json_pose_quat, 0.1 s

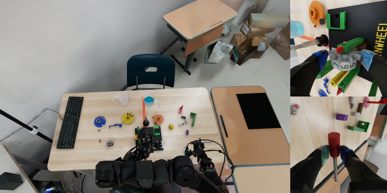R 212 -332 80, 75 1 -67, 67 -1 75, 18. L 245 -36 91, 58 -23 -78, -81 -4 -59, 56. Camera -87 -10 1242, 50 0 -87, -3 -100 -2
{"right": {"position": [0.212, -0.332, 0.080], "rotation": [0.286, 0.647, 0.644, 0.291], "gripper": 0.018}, "left": {"position": [0.245, -0.036, 0.091], "rotation": [0.136, -0.655, 0.680, -0.300], "gripper": 0.056}}

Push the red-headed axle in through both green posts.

{"right": {"position": [0.205, -0.339, 0.076], "rotation": [0.238, 0.562, 0.751, 0.253], "gripper": 0.004}, "left": {"gripper": 0.042}}
